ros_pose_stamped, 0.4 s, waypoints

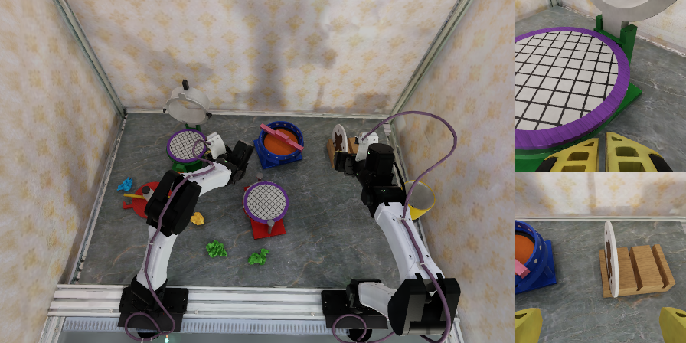R 399 -294 232, 85 2 -52, 2 -100 0, 72. L 500 176 75, 69 58 -44, 64 -77 0, 0. Camera -108 11 995, 50 -1 -87, 1 -100 2
right_pose: {position: {x: 0.3985, y: -0.2936, z: 0.2317}, orientation: {x: -0.873, y: -0.009, z: -0.488, w: 0.005}}
right_gripper: {position: 0.0720}
left_pose: {position: {x: 0.5000, y: 0.1760, z: 0.0750}, orientation: {x: -0.797, y: -0.290, z: -0.498, w: 0.183}}
left_gripper: {position: 0.0000}

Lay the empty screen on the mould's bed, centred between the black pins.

right_pose: {position: {x: 0.3986, y: -0.2939, z: 0.2316}, orientation: {x: -0.872, y: -0.009, z: -0.489, w: 0.005}}
right_gripper: {position: 0.0730}
left_pose: {position: {x: 0.4969, y: 0.1566, z: 0.0974}, orientation: {x: -0.806, y: -0.279, z: -0.490, w: 0.182}}
left_gripper: {position: 0.0130}
